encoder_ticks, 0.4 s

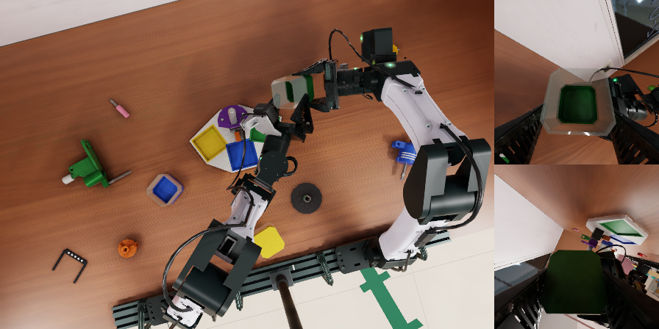R joints -8 123 82 -36 -71 78, 435 -151 121, 21 92 -33, -91 6 -42, 64. L joints -46 126 57 65 -13 -45, 413 -125 130, 84 -54 -5, -36 -62 70, 81. Camera 263 22 888, 4 -1 -100, -26 -97 0
1953,3444,2980,1634,1241,2938,64,1524,3483,2698,2785,1895,1532,81

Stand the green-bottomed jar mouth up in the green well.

1953,3428,2972,1637,1214,2940,53,1532,3507,2749,2769,1905,1529,80
